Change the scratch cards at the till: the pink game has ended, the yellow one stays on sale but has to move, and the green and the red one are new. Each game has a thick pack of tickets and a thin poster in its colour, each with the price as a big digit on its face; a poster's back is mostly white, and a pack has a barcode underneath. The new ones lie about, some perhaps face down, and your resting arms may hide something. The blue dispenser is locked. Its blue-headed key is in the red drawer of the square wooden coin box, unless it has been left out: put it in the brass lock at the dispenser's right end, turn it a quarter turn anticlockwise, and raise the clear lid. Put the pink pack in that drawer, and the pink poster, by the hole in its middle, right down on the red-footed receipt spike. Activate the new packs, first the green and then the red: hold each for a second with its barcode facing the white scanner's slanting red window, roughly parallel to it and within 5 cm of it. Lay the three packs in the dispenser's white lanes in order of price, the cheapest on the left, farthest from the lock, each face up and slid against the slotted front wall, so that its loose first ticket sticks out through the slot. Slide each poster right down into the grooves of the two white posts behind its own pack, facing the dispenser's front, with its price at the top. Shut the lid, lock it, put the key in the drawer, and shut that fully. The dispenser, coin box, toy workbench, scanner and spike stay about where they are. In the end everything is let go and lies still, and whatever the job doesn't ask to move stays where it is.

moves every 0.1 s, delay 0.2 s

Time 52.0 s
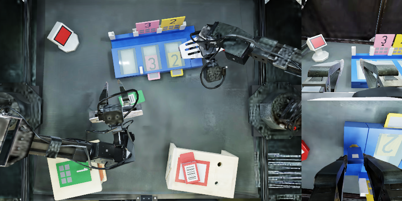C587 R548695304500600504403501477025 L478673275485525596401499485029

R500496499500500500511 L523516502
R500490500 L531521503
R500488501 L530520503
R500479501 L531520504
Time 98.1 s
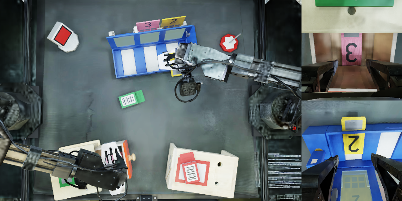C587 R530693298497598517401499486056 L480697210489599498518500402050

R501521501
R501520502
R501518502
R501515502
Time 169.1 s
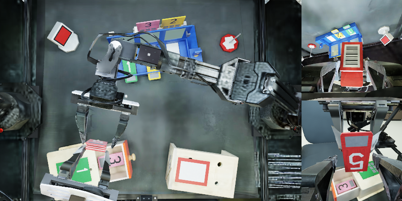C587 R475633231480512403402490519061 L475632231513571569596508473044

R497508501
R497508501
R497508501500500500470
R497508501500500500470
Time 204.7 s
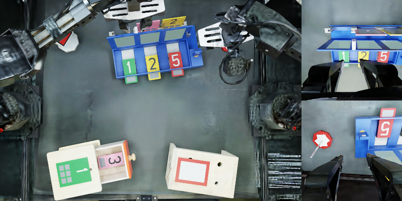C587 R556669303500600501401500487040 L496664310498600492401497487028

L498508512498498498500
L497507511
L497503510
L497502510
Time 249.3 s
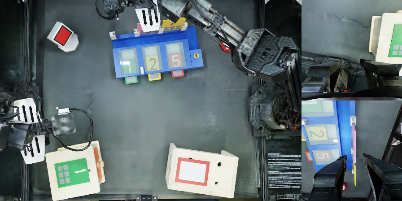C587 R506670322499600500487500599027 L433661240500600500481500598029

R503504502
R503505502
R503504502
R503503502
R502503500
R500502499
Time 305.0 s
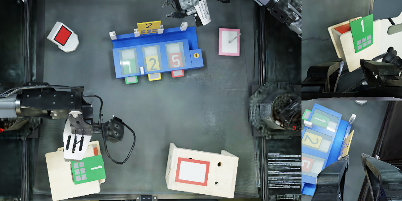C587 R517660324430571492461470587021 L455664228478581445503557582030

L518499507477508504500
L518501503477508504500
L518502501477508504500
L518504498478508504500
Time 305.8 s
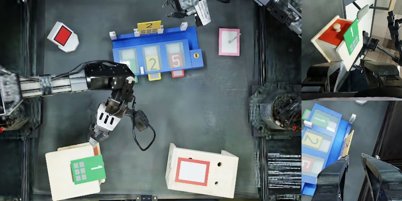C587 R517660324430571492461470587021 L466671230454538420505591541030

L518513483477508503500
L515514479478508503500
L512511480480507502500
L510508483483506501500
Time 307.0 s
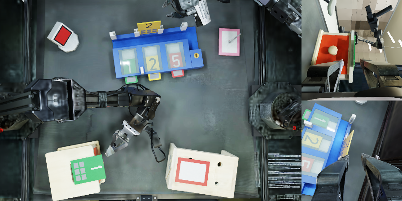C587 R517660324430571492461470587021 L472683217440502420499600504030

L498493494496500498500
L499492497497500498500
L500492498497499498500
L500492499497499498500
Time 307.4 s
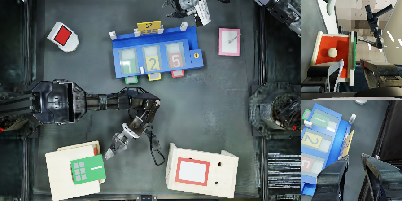C587 R517660324430571492461470587021 L472683215440502420499600503030

L500492499496500498500
L500491500496500497500
L500492500497500498500
L500494500
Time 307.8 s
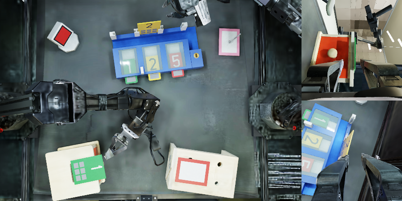C587 R517660324430571492461470587021 L472683215440501420500600501030

L500496500
L500497500
hold
hold
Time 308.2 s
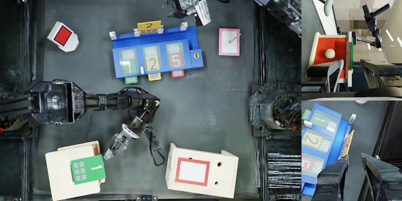C587 R517660324430571492461470587021 L472682215440500420501600500030

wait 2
L500500498
L499500496
L496500492
L494500489
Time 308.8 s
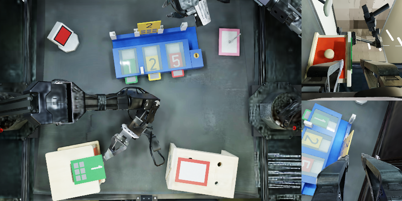C587 R517660324430571492461470587021 L471681215440500420501600500030

L493500486501500500500
L493500487
L494501489
L495501492
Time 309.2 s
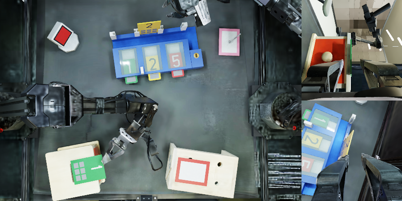C587 R517660324430571492461470587021 L469681211440501420501600500030

L495501493
L495501493
L495501493
L496501493
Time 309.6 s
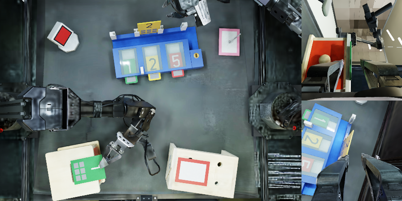C587 R517660324430571492461470587021 L467681208440501420501600500030

L496501494
L497502496
L499502498
hold
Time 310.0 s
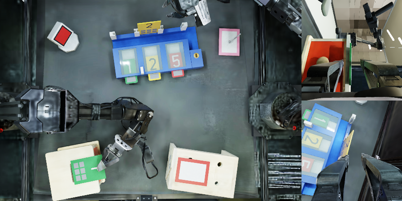C587 R517660324430571492461470587021 L466681206440501420501600500030

hold
L501501499500500500470
L501501499500500500470
L500501499501500500484
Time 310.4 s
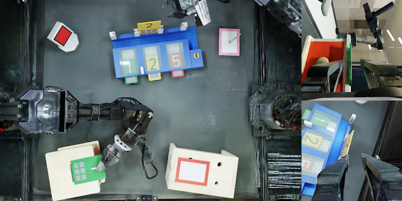C587 R517660324430571492461470587021 L466681206440501420501600500017

hold
hold
hold
hold
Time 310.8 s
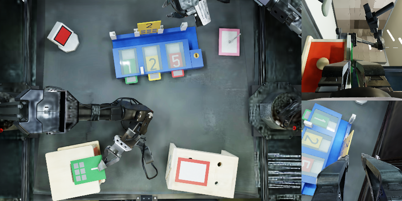C587 R517660324430571492461470587021 L466681206440501420501600501002

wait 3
L501497501
L501493501
L504484508500499499499
L508476513501498499499
L512473525504495496499
L516473535507492493499
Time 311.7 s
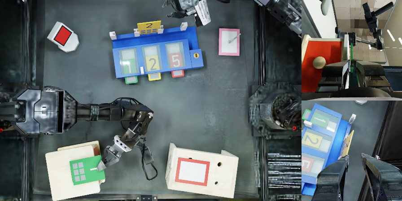C587 R517660324430571492461470587021 L466677207439502421500600502002

L515478542510489490499
L512482543513487489499
L508490530510491492499
L506492530510491492498
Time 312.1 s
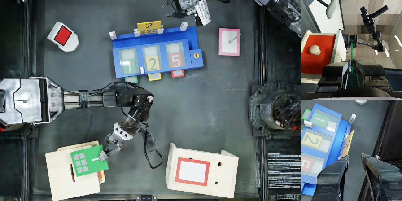C587 R517660324430571492461470587021 L470669219449517416509599514002

L506493533511490492499
L506493527509491493499
L506494532510489493499
L507494534512489492499
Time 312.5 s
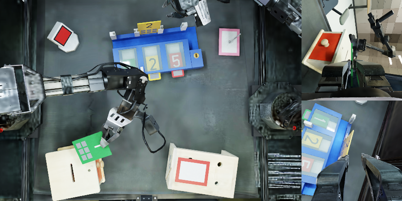C587 R517660324430571492461470587021 L472666230461533414517594529002

L505495527509491494498
L507495531509490493498
L507495535511489492498
L506496528509491493498
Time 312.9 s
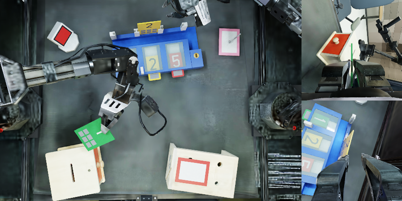C587 R517660324430571492461470587021 L473664238472545415521589540002

L507496532510490493498
L509496535512489491498
L507496529509491493498
L508496533510490492498
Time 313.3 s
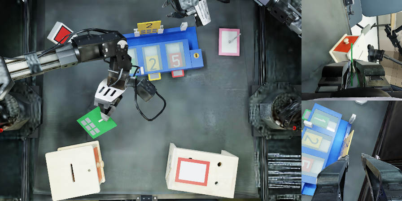C587 R517660324430571492461470587021 L475662248485558420524581554002

L509495537512489490498
L509496529509491492498
L509496534510490491498
L510497538512489490498
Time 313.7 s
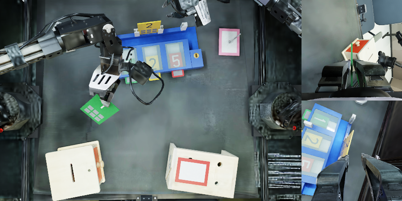C587 R517660324430571492461470587021 L476660259501568427523571567002

L509497531510491491498
L509497534511491491498
L509498538512489490498
L510498545515487488498
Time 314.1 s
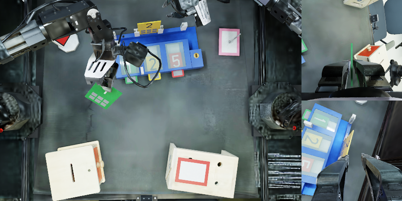C587 R517660324430571492461470587021 L478659269515577437522559578002

L510499549515486488498
L509501549515486489498
L509502548515486489498
L508503549515486489499
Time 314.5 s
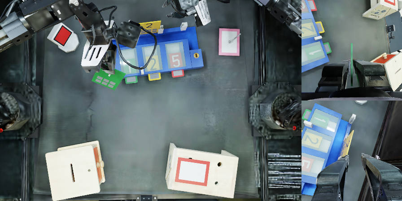C587 R517660324430571492461470587021 L481658283533582453517543589002

L508503549516486489499
L508505549516485489499
L508505549516485488499
L508505550515486488499
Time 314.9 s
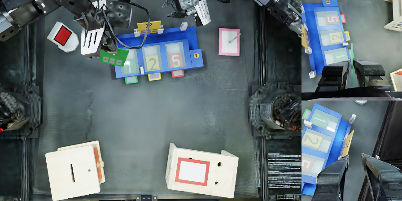C587 R517660324430571492461470587021 L484658299551583479506522597002

L507506548514486489499
L505505535510490493499
L504509528508492494499
L503511525507493495499
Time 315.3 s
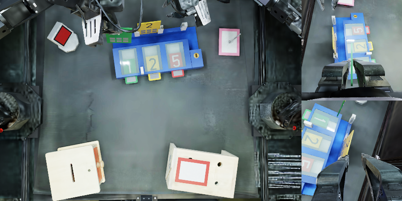C587 R517660324430571492461470587021 L486659312562578498494507600002

L502512525506493495499
L501514519504494497499
L501514514502496498499
L501515511501497499498
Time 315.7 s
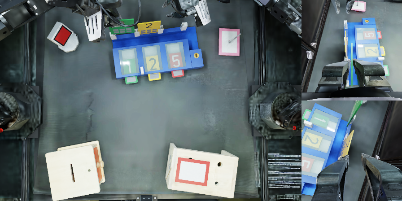C587 R517660324430571492461470587021 L487662317566575507489500599002

L500516509
L500514509
L499515508
L499517507
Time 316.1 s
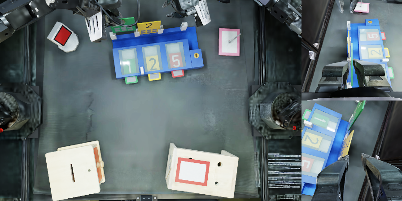C587 R517660324430571492461470587021 L487663318567574508489499599002

L499516507
L500514508
L499513507
L499512508
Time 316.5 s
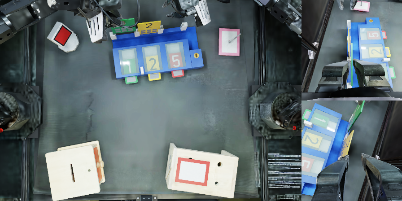C587 R517660324430571492461470587021 L487665318567574508489499599002

L499511507
L499509507
L499509507
L499509507
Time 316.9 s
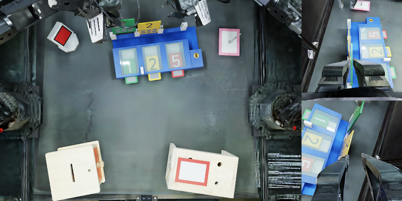C587 R517660324430571492461470587021 L487666318567574508489499599002

L499509507
L499506506
L500504504
L500502502
hold
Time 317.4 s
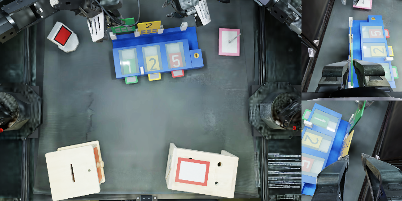C587 R517660324430571492461470587021 L487668319566575509487500599002

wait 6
L501500500501500500505
hold
L501502500
L501504498
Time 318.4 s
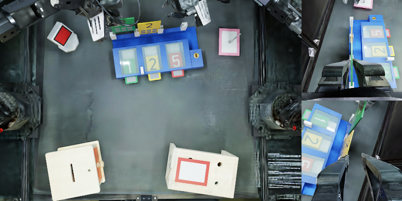C587 R517660324430571492461470587021 L487668320566574509487499599003

L500505498
L500507497500500502500
L500508497
L500509496
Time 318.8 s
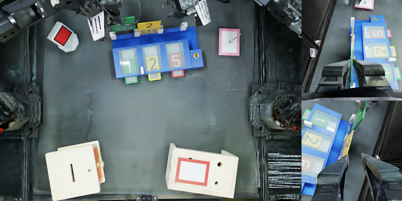C587 R517660324430571492461470587021 L487669321566574510487498599003

L501509495
L501508495
L500508495
L500509494
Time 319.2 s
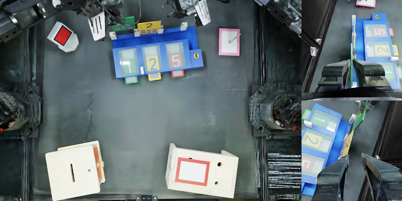C587 R517660324430571492461470587021 L487670321565575511486498599003

L500511495
L500512495
L500512494
L500500500500500500500
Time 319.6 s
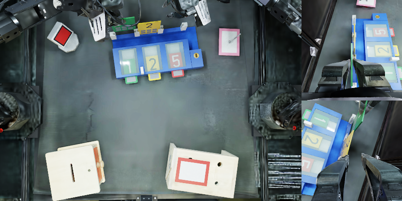C587 R517660324430571492461470587021 L487671321566574511486498599003

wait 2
L500501499
L500500499500500500490
L500499499
L501496499
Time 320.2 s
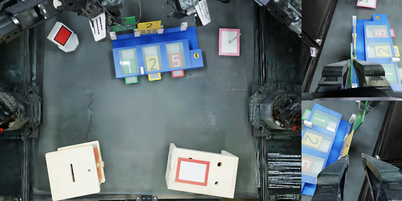C587 R517660324430571492461470587021 L487671321567574512486498599003

L501493499
L501492498
L501490497
L500491495500501500498
L500491493
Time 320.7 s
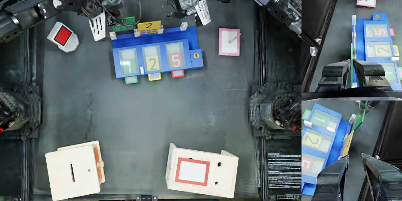C587 R517660324430571492461470587021 L487671321566575511485498599003

L500492493500501499498
L500493494
L500496494500501500498
L500498495
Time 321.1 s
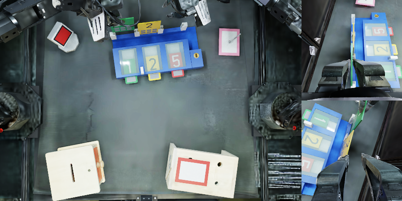C587 R517660324430571492461470587021 L486670321565575510486498599003

L501499495
L501500496
L501502496
L501503496
L501503496
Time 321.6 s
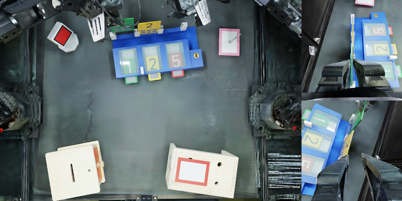C587 R517660324430571492461470587021 L486671320565575510486498599003

L501503496
L501503496
L500502496
L500503495
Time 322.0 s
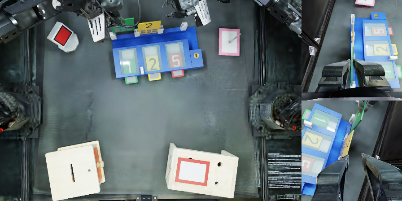C587 R517660324430571492461470587021 L486671320565575510486498599003

L500502496
L501501497
L501500498
hold
hold
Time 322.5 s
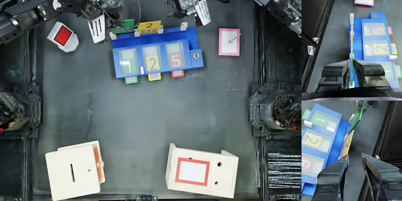C587 R517660324430571492461470587021 L486671319565575510487498599003

hold
L500500500500500500505
L500500501
L501500501500500499500
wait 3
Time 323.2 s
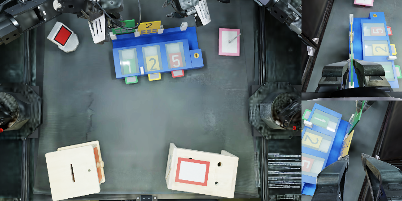C587 R517660324430571492461470587021 L487671319566574510487498599003

hold
L500501500
L500503500
L500504500
L500505501
L500506500
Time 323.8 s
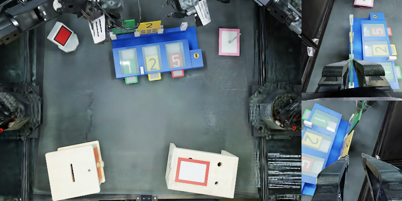C587 R517660324430571492461470587021 L487672319566574510487498599003

L500507500
L500508500
L500511499
L500511499
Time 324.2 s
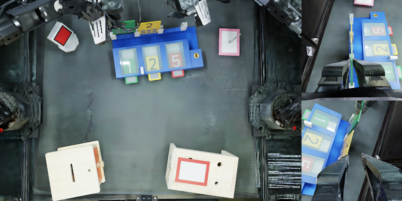C587 R517660324430571492461470587021 L487674319566574510487498599003

L500509499
L500509500
L500509500
L500509500
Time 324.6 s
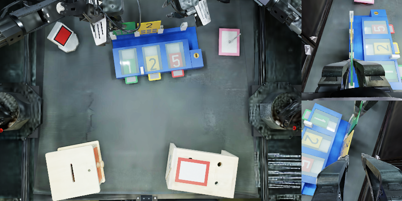C587 R517660324430571492461470587021 L487676319566574510487498599003

L500509500
L499509500
L500508500
L500509499
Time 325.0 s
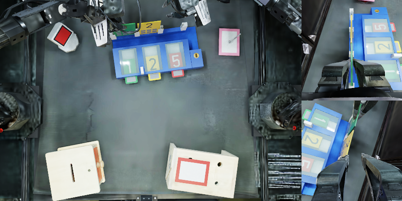C587 R517660324430571492461470587021 L487679319566574510487498599003

L500509499
L500508499
L500507499
L500500500500500500500
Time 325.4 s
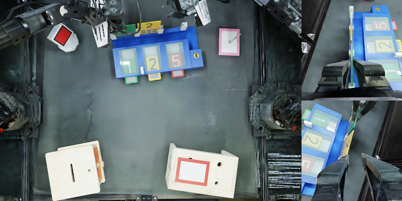C587 R517660324430571492461470587021 L487681320567574510487498599003

hold
L499499500
hold
R502501493500502499508 L499500500500500500520
R505502485499503497508 L500500499500500500520
R508500471499504495505 L498497499500500500513
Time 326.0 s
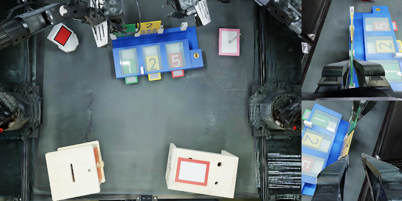C587 R518661324431572493461471588026 L487681320567574510487498599015

R510498461499505494500 L496493499
R510498460500505494500 L494489499
R511499460500505493500 L493483498499499499507
R512500460499506493500 L490480498498498499507
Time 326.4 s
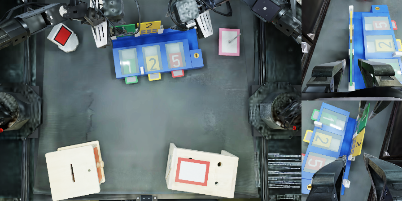C587 R521661313435576495465475590029 L486680319566574510488498599022

R513501458499506493500 L488476499497498499500
R510501470500504495500 L491481500
R510502471500504495500 L494482499496497499500
R512503468499505493500 L497479496493495498500
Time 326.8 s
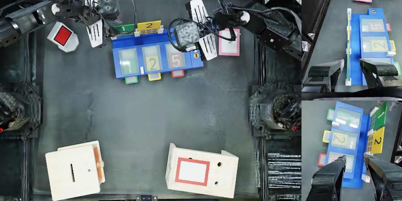C587 R525662299441581498470480593029 L483675317566575507486503599028

R512502461499505493500 L498475494491494498500
R508502469500503495500 L499478498495496498500
R509502471500503495500 L500479498494496498500
R512504469499505493500 L501477496491494498500
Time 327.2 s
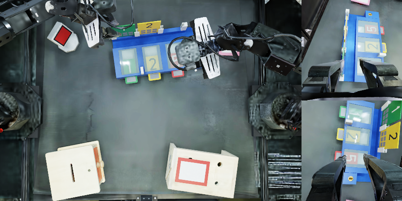C587 R528662287447585500474483595029 L483670313566575503481513597028

R513504462499505492500 L502475494489493498500
R509503470500503494500 L502479497493495498500
R509503471500503494500 L502480497493495498500
R512504469499505493500 L502479495491494498500
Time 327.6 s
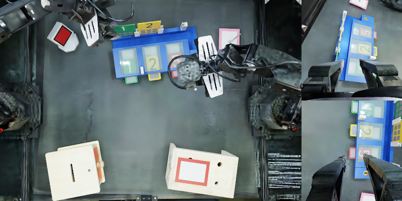C587 R532662277453588501478487597029 L483666311566575498475524594028

R513504462499505492500 L503476493489493498500
R509504471500502494500 L503480495492495498500
R509504472500503494500 L503481495492496498500
R511504470500505494500 L503479493491495498500
